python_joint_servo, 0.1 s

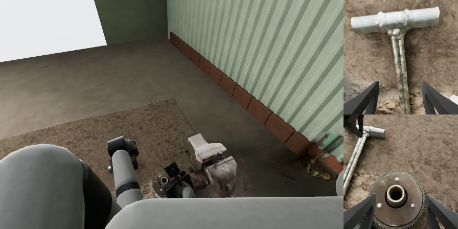R joints 29 23 -39 -109 -11 19 3, 355 69 121, 65 49 -58, 61 -79 1, 60. L joints 15 -11 18 -101 -5 76 11, 414 266 86, 13 15 -98, 41 -91 -9, 52. Torso joints 480. Base. Camera 66 55 806, 69 0 -72, -1 -100 -1
right.servo_j([0.508, 0.402, -0.674, -1.900, -0.188, 0.334, 0.049])
right.gripper.move(0.060)
left.servo_j([0.264, -0.195, 0.315, -1.765, -0.079, 1.318, 0.191])
left.gripper.move(0.052)
torso.move(0.480)
base.move(0.000, 0.000, 0.000)

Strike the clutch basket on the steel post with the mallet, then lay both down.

right.servo_j([0.508, 0.394, -0.674, -1.892, -0.192, 0.325, 0.048])
left.servo_j([0.260, -0.198, 0.320, -1.758, -0.081, 1.310, 0.189])
